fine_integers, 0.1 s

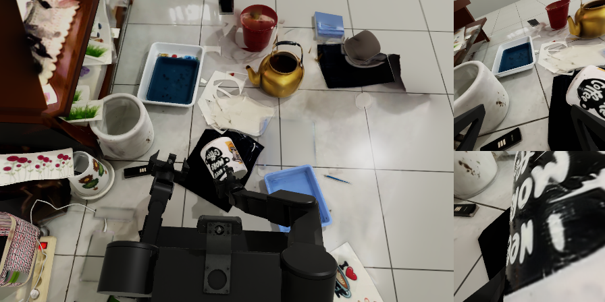R 442 30 78, 65 54 -54, 45 -84 -29, 46. L 444 210 300, 93 -4 -36, -15 -95 -29, 99. Camera -50 -24 1438, 42 2 -91, 4 -100 0
44195,3008,7753,-23665,-3990,-11407,4559,44396,20993,30026,-24282,4408,-16858,9931

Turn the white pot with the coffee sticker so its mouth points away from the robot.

43978,3876,7877,-23604,-3878,-11355,4627,44396,20993,30025,-24283,4408,-16858,9931
